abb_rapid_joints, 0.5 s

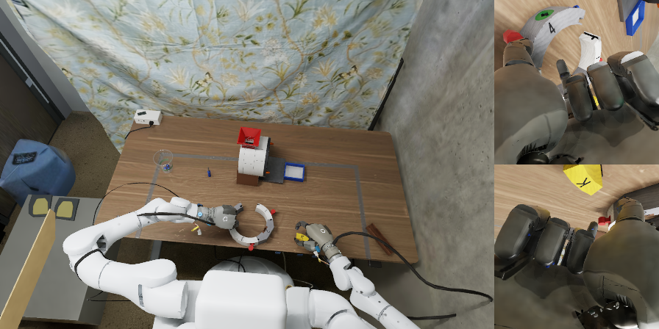R joints -126 -66 21 -134 -21 -7 -15, 340 -201 92, 18 44 -88, -98 6 -17, 39, tips -39 -148 235, -35 -198 235, -9 -152 134, 12 -153 130, 32 -157 124. L joints 7 78 78 -126 84 -29 20, 394 101 81, 55 -7 -84, 4 -99 11, 39, tips -57 144 228, -55 194 229, -23 155 127, -2 156 126, 18 164 119. Camera -106 5 1329, 54 2 -84, 6 -100 1
T_ROB_R: MoveAbsJ [-126.1,-65.9,21.2,-134.4,-20.6,-7.2,-15.3], vmax, fine, tool0;
T_ROB_R: g_MoveTo 39.5;
T_ROB_R: Set_thumb [-39.4,-147.7,234.9];
T_ROB_R: Set_index [-35.4,-197.8,235.4];
T_ROB_R: Set_middle [-9.4,-151.7,133.9];
T_ROB_R: Set_ring [11.9,-153.3,129.6];
T_ROB_R: Set_little [31.9,-156.6,123.7];
T_ROB_L: MoveAbsJ [6.8,77.9,77.8,-125.8,84.2,-29.0,20.1], vmax, fine, tool0;
T_ROB_L: g_MoveTo 39.3;
T_ROB_L: Set_thumb [-56.9,143.8,228.1];
T_ROB_L: Set_index [-55.5,194.4,229.5];
T_ROB_L: Set_middle [-23.0,155.4,127.5];
T_ROB_L: Set_ring [-2.0,156.2,125.9];
T_ROB_L: Set_little [18.4,164.2,119.5];

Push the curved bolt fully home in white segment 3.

T_ROB_R: MoveAbsJ [-115.3,-73.6,13.8,-126.6,-33.0,6.3,-18.6], vmax, fine, tool0;
T_ROB_R: g_MoveTo 42.4;
T_ROB_R: Set_thumb [-38.9,-148.5,234.7];
T_ROB_R: Set_index [-35.4,-197.7,235.4];
T_ROB_L: MoveAbsJ [8.2,78.1,78.4,-116.9,66.7,-29.2,24.1], vmax, fine, tool0;
T_ROB_L: g_MoveTo 43.0;
T_ROB_L: Set_thumb [-56.9,143.9,228.1];
T_ROB_L: Set_index [-55.4,194.3,229.4];
T_ROB_L: Set_middle [-23.0,155.3,127.6];
